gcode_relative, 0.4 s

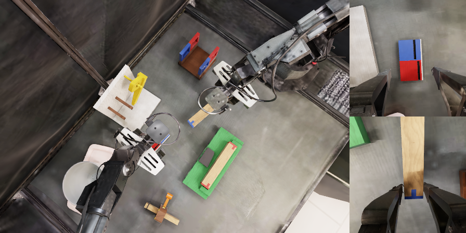R 100 -219 63, 4 17 -99, 98 -18 1, 28. L 182 45 56, -2 -43 -90, -100 7 -2, 64. Camera 97 35 766, 12 -14 -98, -77 -64 0

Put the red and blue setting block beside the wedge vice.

T1 G91 G1 X7.2 Y6.3 Z-7.8 A-0.1 B0.1 C6.3 S0.0
T2 G91 G1 X0.0 Y0.0 Z0.0 A0.0 B0.0 C0.0 S64.8
